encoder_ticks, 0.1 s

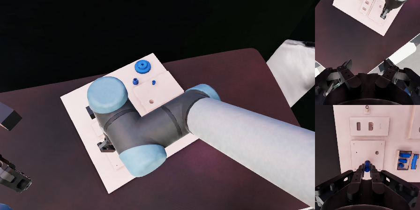R joints -160 -77 119 -132 -90 1, 412 40 68, 0 1 -100, 32 -95 -1, 14. L joints -204 -116 117 -89 -91 19, 328 248 289, -3 0 -100, -68 -74 2, 85. Camera 154 2 753, 47 -11 -88, -23 -97 0
224,1168,3407,545,1026,2056,14,-270,730,3377,1031,1017,2261,85

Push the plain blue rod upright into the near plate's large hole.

224,1171,3408,542,1026,2056,0,-270,730,3377,1031,1017,2261,85
